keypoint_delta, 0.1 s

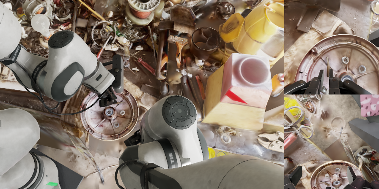R 6 881 252, -18 97 15, -82 -6 -56, 89. L -107 971 402, 29 95 -8, 3 -9 -100, 15. Camera 1013, 0 92 40, 100 0 0

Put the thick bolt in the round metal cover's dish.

R500500500504500503497500498 L499496500
